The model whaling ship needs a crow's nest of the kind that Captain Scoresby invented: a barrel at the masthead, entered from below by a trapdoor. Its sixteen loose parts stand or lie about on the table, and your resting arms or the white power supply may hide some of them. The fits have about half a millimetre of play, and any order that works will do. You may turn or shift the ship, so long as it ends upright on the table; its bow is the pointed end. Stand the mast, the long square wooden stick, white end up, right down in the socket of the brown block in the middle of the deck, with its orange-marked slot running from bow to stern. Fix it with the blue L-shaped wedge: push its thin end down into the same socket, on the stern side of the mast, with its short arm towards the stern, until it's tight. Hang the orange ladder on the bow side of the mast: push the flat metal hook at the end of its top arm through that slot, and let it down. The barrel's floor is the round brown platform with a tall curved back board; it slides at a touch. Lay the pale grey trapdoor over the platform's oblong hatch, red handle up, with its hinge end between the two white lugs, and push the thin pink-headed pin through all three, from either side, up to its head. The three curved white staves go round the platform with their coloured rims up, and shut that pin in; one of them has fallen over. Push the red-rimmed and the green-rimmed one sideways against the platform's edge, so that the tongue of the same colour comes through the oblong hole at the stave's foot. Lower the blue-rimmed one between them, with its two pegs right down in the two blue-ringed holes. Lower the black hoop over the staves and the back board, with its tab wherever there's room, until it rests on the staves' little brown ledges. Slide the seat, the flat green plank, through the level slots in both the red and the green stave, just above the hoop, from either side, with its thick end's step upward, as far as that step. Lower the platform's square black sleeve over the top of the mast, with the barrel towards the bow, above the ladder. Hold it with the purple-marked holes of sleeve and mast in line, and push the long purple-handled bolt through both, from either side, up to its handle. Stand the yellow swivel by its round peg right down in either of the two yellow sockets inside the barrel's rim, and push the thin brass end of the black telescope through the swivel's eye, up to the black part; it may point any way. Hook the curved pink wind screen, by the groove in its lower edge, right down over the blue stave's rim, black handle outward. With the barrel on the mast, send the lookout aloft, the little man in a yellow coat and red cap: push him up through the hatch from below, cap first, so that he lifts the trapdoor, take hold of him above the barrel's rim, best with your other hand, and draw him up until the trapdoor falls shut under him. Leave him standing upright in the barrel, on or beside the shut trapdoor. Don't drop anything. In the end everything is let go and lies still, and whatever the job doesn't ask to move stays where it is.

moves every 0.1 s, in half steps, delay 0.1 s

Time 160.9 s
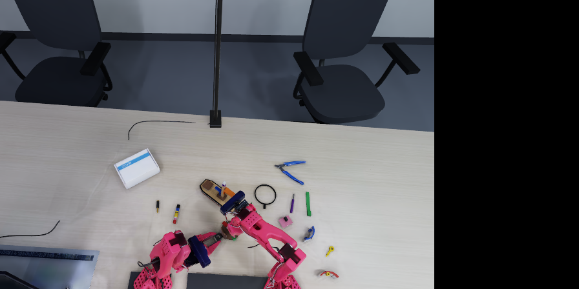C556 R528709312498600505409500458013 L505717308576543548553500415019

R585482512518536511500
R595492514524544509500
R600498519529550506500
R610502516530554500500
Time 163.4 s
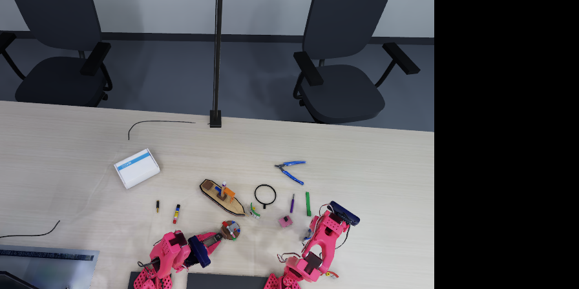C556 R584708309503600503413502549018 L505717308576543548553500415019

R496514503493500505500
R498520500
R500522500498502500500
R498518498
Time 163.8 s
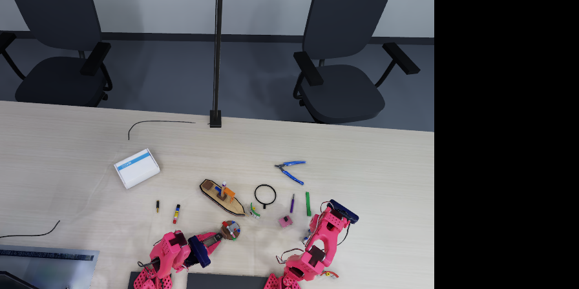C556 R584711309501600500413501549018 L505717308576543548553500415019

R498512498500500500500
R502506500
R506502501
R506500501
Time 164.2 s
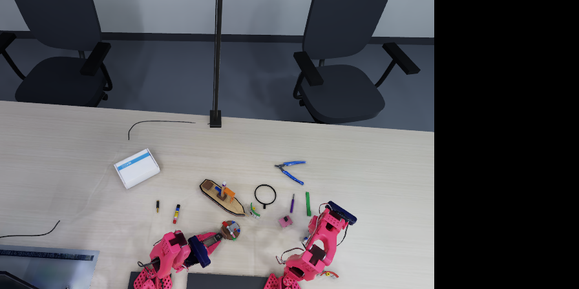C556 R583713309500600499413501549018 L505717308576543548553500415019

R508500499
R506500499
hold
hold
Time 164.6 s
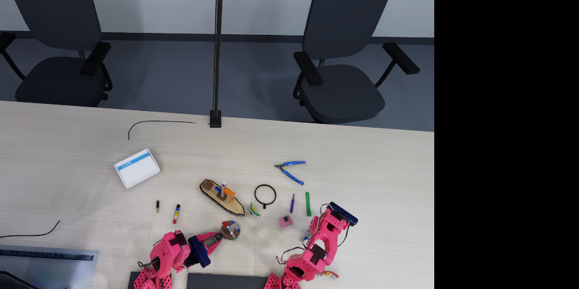C556 R584713308500600499413501549018 L505717308576543548553500415019

hold
hold
hold
R500500502502500500482
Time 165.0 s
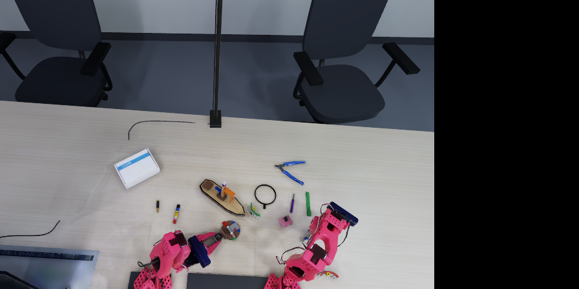C556 R584713309501600499413501549018 L505717308576543548553500415019

R500500500500500500482
R500500500500500500492
hold
hold
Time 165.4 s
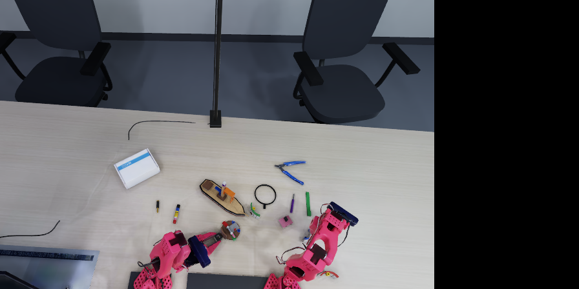C556 R584713309501600499413501549003 L505717308576543548553500415019

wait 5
R500490500
R500478500502500498498
R489470508504492497498
R478466515505486495498
R448470532513466492498
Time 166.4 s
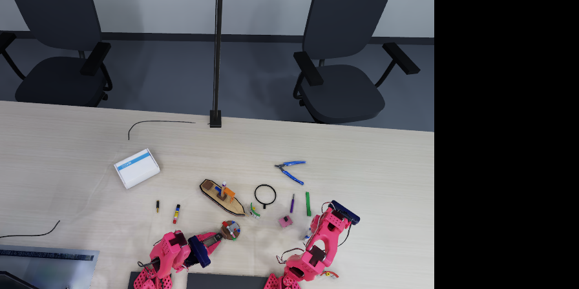C556 R583709310503600502411501546003 L505717308576543548553500415019

R422476544521448489498
R398482535525438490498
R389482529531434491498
R384486519534432497498
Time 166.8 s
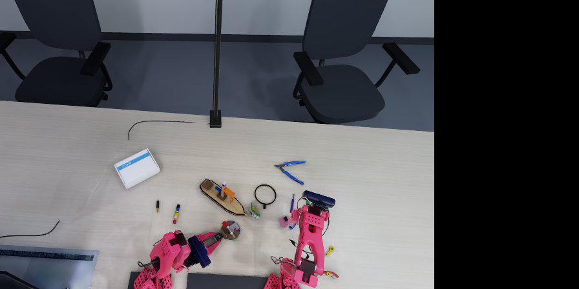C556 R564703319506597524400505503003 L505717308576543548553500415019

R380490512535430501498
R380496508531434505498
R382500508528438510498
R400502505520450509498
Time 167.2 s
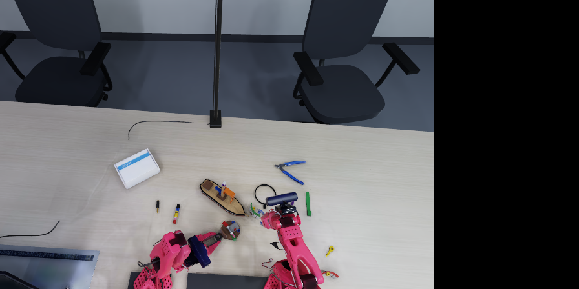C556 R538701322484587547410507456003 L505717308576543548553500415019

R413506503513462508498
R437508501507474507498
R459506498505484503498
R480502499503492504498
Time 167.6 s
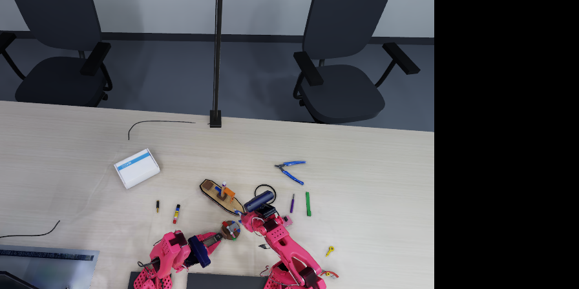C556 R525702323471582549421508439003 L505717308576543548553500415019

R492498499
R496498499
R496498499
R496500499
R496500499
hold
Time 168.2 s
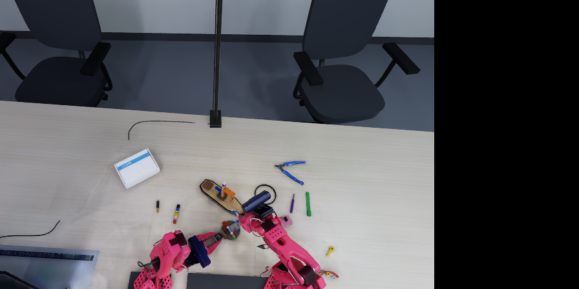C556 R524702323470582549422508438003 L505717308576543548553500415019

hold
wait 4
R500500500493500495498
R502500498486500490498
R502500498475500483498
